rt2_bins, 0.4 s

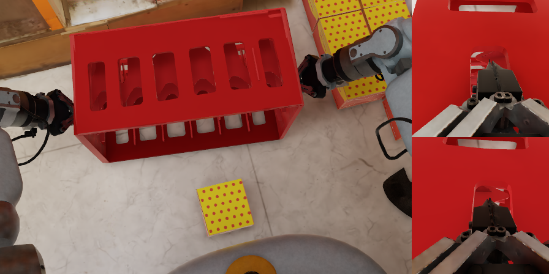R 481 -175 135, 12 62 -77, -99 11 -7, 0. L 520 235 136, 0 -60 -80, 99 -9 7, 0. Camera 162 73 1227, 23 -6 -97, -24 -97 0

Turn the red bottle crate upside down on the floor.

0 128 133 127 128 128 128 255 128 122 126 128 128 128 255
